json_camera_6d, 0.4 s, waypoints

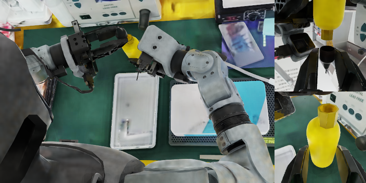R -1 -81 734, -74 -25 63, 45 -87 19, 34. L -32 -105 666, 94 -34 4, -33 -87 37, 20. Camera 698, -23 -30 -93
{"right": {"position": [-0.001, -0.081, 0.734], "rotation": [-0.499, -0.421, -0.757, 0.452, -0.872, 0.187], "gripper": 0.034}, "left": {"position": [-0.032, -0.105, 0.666], "rotation": [0.095, 0.361, 0.928, -0.330, -0.868, 0.371], "gripper": 0.020}}

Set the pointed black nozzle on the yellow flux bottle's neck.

{"right": {"position": [-0.005, -0.086, 0.728], "rotation": [-0.490, -0.406, -0.771, 0.443, -0.878, 0.180], "gripper": 0.000}, "left": {"position": [-0.032, -0.108, 0.664], "rotation": [0.102, 0.353, 0.930, -0.332, -0.869, 0.366], "gripper": 0.000}}
